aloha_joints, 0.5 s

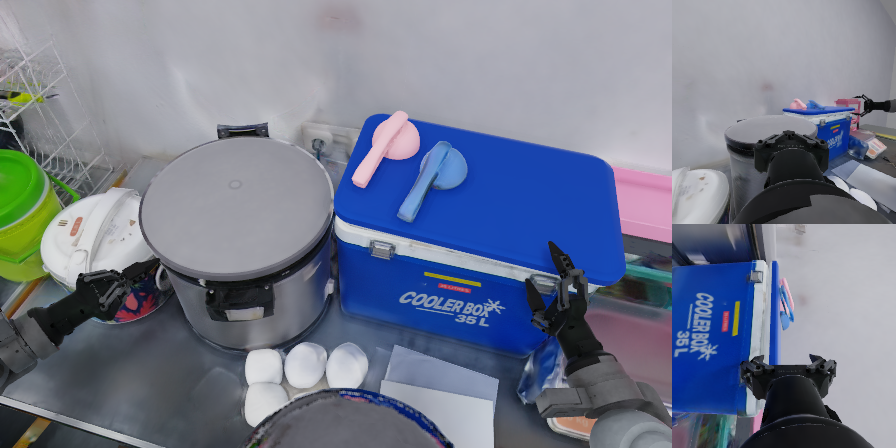R joints -74 49 42 135 -39 0 -33, 506 -210 410, 92 40 0, 0 -1 100, 102. L joints 136 -52 -99 -117 -69 2 51, 350 409 378, 86 -51 -2, -51 -86 -2, 0. Camera -6 2 1027, 62 16 -77, 27 -96 2
[2.380, -0.899, -1.729, -2.037, -1.205, 0.026, 0.883, 0.00, -1.287, 0.854, 0.733, 2.363, -0.682, -0.005, -0.576, 1.00]

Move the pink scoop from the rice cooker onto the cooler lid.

[2.313, -0.875, -1.529, -1.899, -1.140, -0.124, 0.928, 0.00, -1.286, 0.852, 0.733, 2.363, -0.682, -0.005, -0.575, 1.00]
